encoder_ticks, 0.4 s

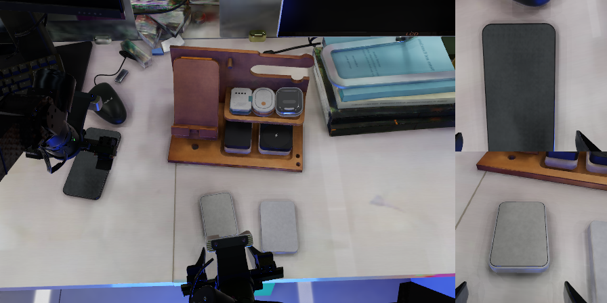R joints 72 97 38 11 51 41, 241 -22 38, 86 13 -49, 15 -99 0, 74. L joints -7 110 86 -49 1 5, 424 247 69, 26 -5 -97, -21 -98 0, 87. Camera -14 -13 854, 49 -2 -87, -3 -100 1
2868,3147,2481,2168,2633,2517,74,1972,3296,3030,1485,2062,2100,87

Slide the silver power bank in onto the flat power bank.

2808,3221,2499,2267,2581,2447,74,1972,3296,3030,1485,2062,2100,88
